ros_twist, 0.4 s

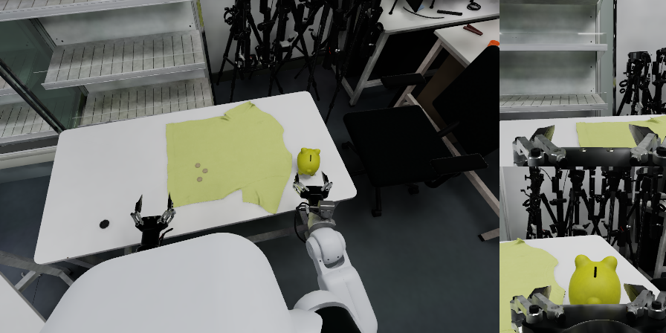R 443 -403 110, 92 -25 -29, -26 -97 3, 88. L 468 133 153, 99 -15 -5, -15 -99 1, 88. Camera 58 -85 913, 50 -12 -86, -25 -97 -1

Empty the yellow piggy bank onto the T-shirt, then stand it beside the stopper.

right_twist: {linear: {x: 0.012, y: -0.037, z: -0.036}, angular: {x: 0.04, y: 0.03, z: -0.03}}
right_gripper: {position: 0.088}
left_twist: {linear: {x: 0.000, y: 0.000, z: 0.000}, angular: {x: 0.00, y: 0.00, z: 0.00}}
left_gripper: {position: 0.088}
